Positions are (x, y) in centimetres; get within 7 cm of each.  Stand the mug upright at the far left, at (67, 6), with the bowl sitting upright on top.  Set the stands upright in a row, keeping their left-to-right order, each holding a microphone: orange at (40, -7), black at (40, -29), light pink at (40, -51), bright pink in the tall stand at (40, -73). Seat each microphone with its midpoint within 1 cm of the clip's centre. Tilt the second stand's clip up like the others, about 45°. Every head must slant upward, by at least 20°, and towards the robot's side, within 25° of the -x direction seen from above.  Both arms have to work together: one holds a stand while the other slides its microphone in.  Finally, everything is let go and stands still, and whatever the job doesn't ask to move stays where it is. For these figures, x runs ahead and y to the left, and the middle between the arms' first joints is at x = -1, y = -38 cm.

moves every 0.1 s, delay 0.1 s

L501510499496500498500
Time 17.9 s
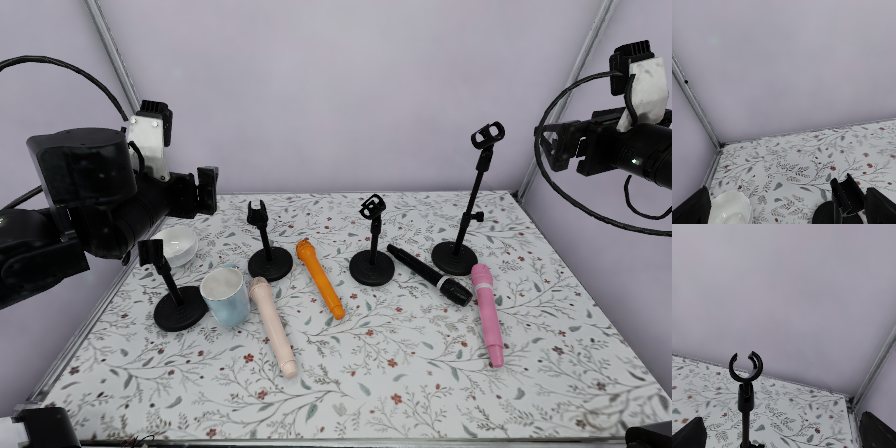C540 R588547366485512598597484517093 L438559360502517599599515495093

L503520498492499496500
L505534496486499494500
L508545494482499492500
L508537495485499493500
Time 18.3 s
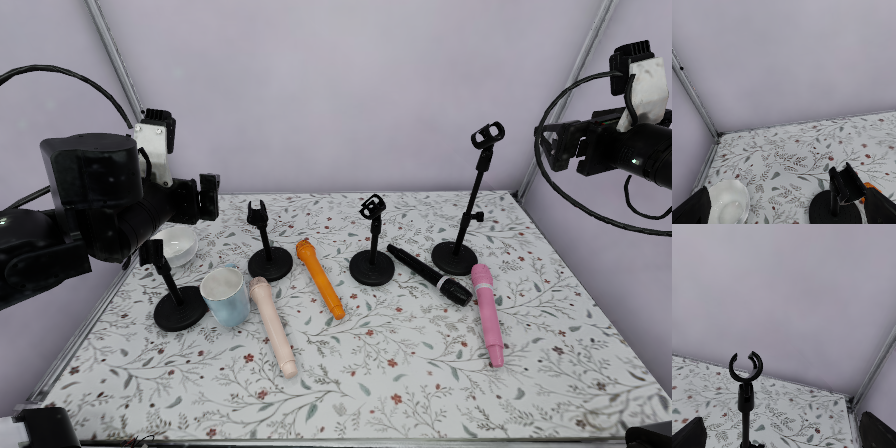C540 R588547366485512598597484517093 L438565359501524597599513495093

L509538492485498492500
L509539489483498491500
L509538488484498491500
L508542485482496491500
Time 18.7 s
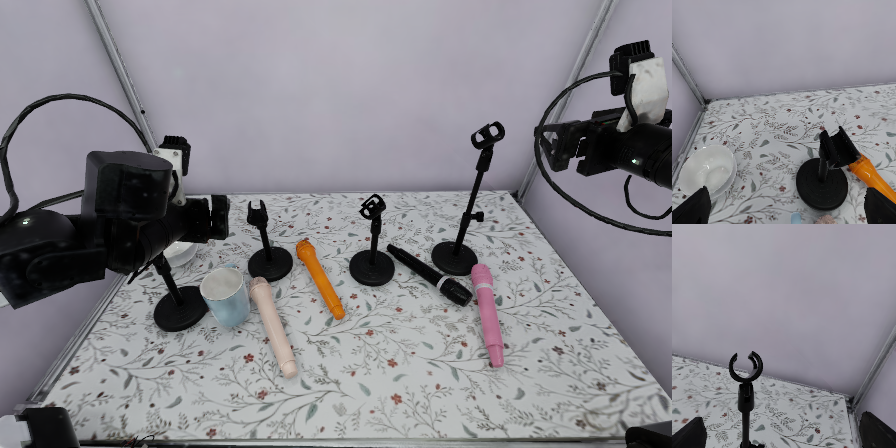C540 R588547366485512598597484517093 L440576357502539592600507495093

L507543483481495491500
L507539483482495493500
L505539480481493494500
L504538476481492494500
